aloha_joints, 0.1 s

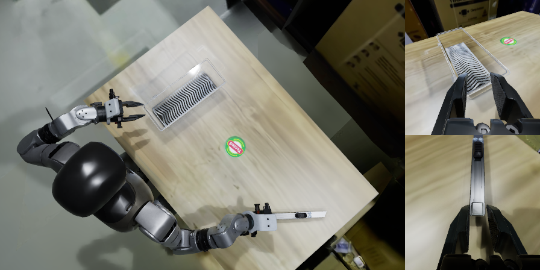R joints 3 -22 -53 -22 51 68 -31, 177 -429 29, 47 -60 -64, -78 -62 1, 21. L joints 20 51 23 -56 -49 38 -22, 220 107 131, 68 -65 -35, -71 -70 -6, 29. Camera 148 -177 1027, 13 9 -99, 57 -82 0
[0.356, 0.898, 0.400, -0.977, -0.850, 0.663, -0.384, 0.35, 0.051, -0.384, -0.930, -0.392, 0.893, 1.189, -0.544, 0.26]

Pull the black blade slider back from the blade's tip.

[0.224, 0.962, 0.345, -0.941, -0.875, 0.665, -0.385, 0.34, 0.037, -0.422, -0.949, -0.533, 0.975, 1.284, -0.572, 0.00]
